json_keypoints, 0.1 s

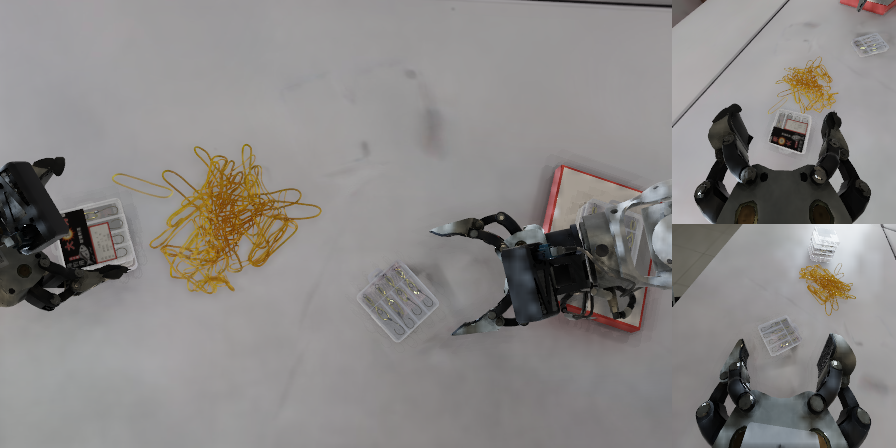R 313 -36 63, -10 90 -42, 97 19 16, 101. L 372 316 106, 54 -73 -42, -83 -53 -16, 101. Camera 152 200 883, 26 -15 -95, -4 -99 14
{"right": {"points": [325.8, -144.4, 113.1, 254.8, -47.3, 53.4, 371.7, -24.8, 72.7]}, "left": {"points": [306.5, 403.2, 155.7, 321.0, 283.7, 95.8, 422.2, 347.7, 115.4]}}

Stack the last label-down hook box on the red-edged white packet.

{"right": {"points": [332.0, -125.6, 108.4, 253.6, -33.9, 48.4, 370.3, -2.9, 68.1]}, "left": {"points": [306.4, 403.1, 155.7, 320.8, 283.5, 95.7, 422.2, 347.7, 115.3]}}
